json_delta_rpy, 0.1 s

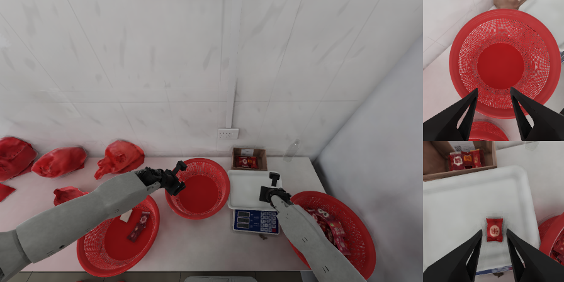R 493 -219 130, 49 -11 -87, -23 -97 0, 46. L 517 218 190, 35 -35 -87, -71 -71 0, 61. Base. Camera 159 61 912, 66 0 -75, 0 -100 0

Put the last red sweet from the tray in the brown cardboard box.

{"right": {"position": {"x": -1.3, "y": 3.5, "z": -3.2}, "rotation": {"roll": -0.1, "pitch": 0.0, "yaw": 0.6}, "grip": 0.52}}
